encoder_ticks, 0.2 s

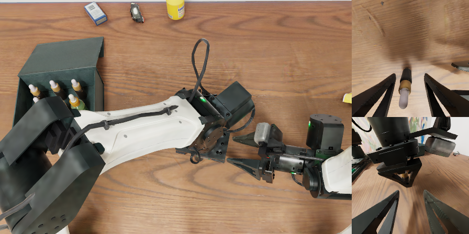R joints 0 106 16 44 -69 -44, 244 -93 62, 25 93 -26, 96 -26 -2, 49. L joints -50 109 69 -41 -6 -38, 253 -22 48, 18 -5 -98, -19 -98 1, 56. Camera 6 -4 711, 44 7 -90, 5 -100 -5
2043,3250,2225,2543,1258,1550,49,1484,3286,2833,1579,1978,1611,56

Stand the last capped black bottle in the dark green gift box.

2043,3250,2225,2543,1258,1550,50,1484,3287,2807,1582,1980,1611,56
